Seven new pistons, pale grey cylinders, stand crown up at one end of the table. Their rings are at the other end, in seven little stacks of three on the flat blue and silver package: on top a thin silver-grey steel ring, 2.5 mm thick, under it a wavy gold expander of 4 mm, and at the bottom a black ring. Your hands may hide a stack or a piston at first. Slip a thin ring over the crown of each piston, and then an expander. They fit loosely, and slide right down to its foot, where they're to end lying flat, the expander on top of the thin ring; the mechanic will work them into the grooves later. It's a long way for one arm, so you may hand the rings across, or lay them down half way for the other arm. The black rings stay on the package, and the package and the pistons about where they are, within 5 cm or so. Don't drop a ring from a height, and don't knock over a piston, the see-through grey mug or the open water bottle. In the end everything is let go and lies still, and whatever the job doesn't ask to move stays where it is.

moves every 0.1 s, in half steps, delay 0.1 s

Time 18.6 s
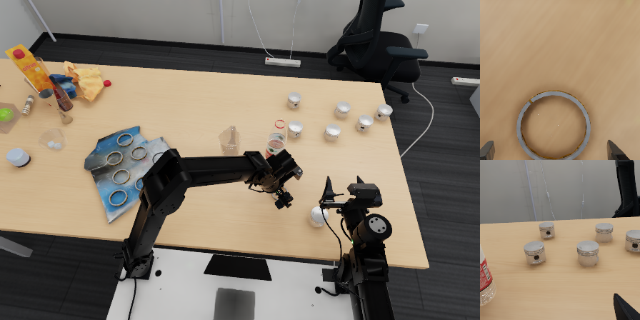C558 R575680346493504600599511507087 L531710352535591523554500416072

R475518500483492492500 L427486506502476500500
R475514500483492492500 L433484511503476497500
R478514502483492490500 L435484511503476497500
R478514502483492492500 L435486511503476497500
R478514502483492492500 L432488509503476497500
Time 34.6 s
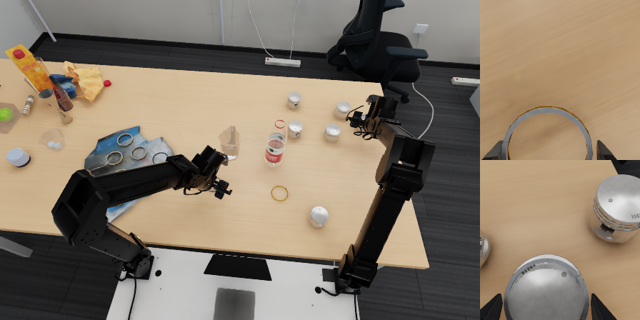C558 R621705423522567571595501470056 L478707357519590538588501453058

R501502504490498502490
R499506502485498504490
R498508500481498505490
R498514499479500507490
R497518495477500508490
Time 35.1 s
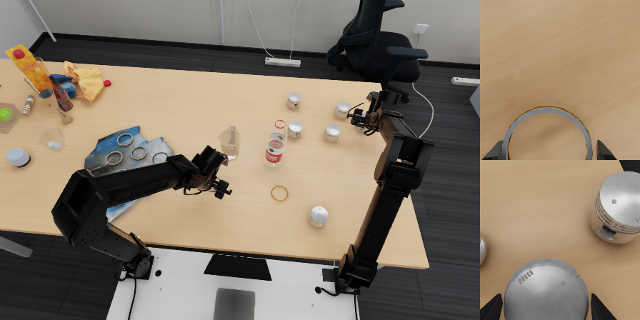C558 R622706425520574565595501470056 L478707357519590538588501453058

R498520492481500505490
R498518492485500504490
R499516494490500502490
R499516496494500501490
R498512499496498501517
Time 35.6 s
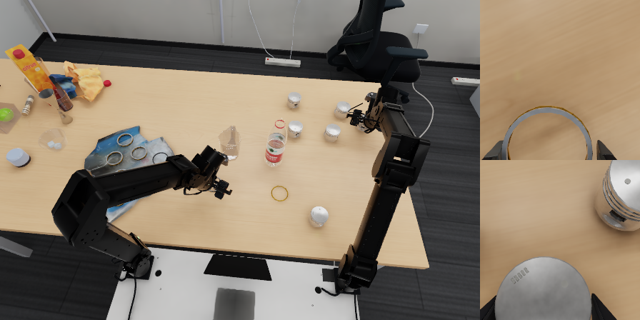C558 R622710424517581555595501470056 L478707357519590538588501453058

R498506499498498500517
R500486498500500500512
R500472498
R494448493500494500500
R489428490500488500500
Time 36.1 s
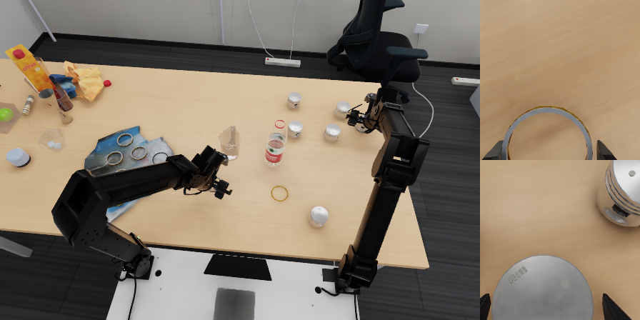C558 R622708423516583554595501470072 L478707357519590538588501453058

R469436475500484500500
R452458459500482500500
R444482450498482500500
R437486456500482500500
R438486458502482500500
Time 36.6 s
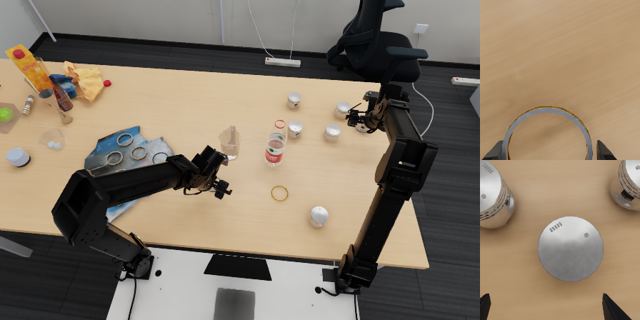C558 R614700415510584554598500480072 L478707357519590538588501453058

R440488458504482499500
R441492457504482499500
R441494457502482500500
R441494457502482500500
R441496457502482500500
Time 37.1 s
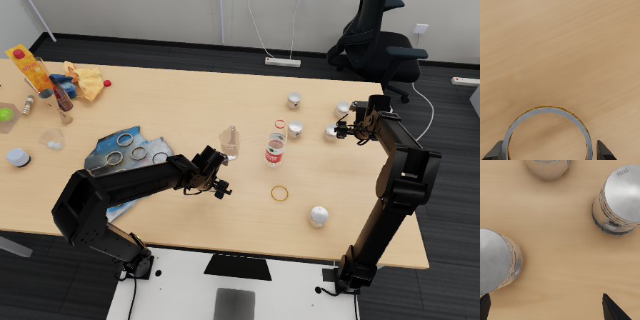C558 R601700403504584554600500493072 L478707357519590538588501453058

R441498457502482500500
R441502457502482500500
R441504455502482501500
R439504456500482502500
R440504458500484500500
